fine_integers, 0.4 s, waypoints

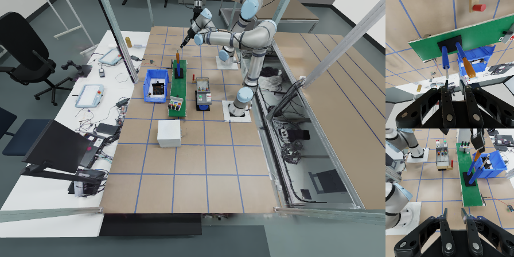R 395 -345 352, 2 47 -88, 100 -3 0, 40. L 528 -81 350, 62 -3 -78, 19 98 12, 34. Camera 461 1142 1032, -4 -49 -87, -100 0 5
39504,-34487,35208,-19839,-19235,-4909,4014,52817,-8065,35004,2840,24513,617,3376

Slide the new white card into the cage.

39500,-34481,35206,-19844,-19242,-4892,3988,53346,-2243,39739,10799,24783,892,3452
